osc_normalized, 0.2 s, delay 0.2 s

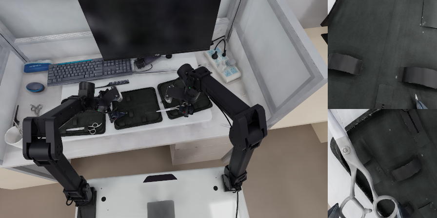R 329 -149 119, 3 13 -99, 95 -33 -1, 56. L 383 158 73, 25 -66 -71, -93 -36 0, 87. Camera -82 -22 917, 46 -3 -89, -9 -100 -1

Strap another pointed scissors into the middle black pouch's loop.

[0.010, 0.065, -0.011, -0.011, 0.007, 0.064, -0.18, 0.000, 0.000, 0.000, 0.000, 0.000, 0.000, -1.00]
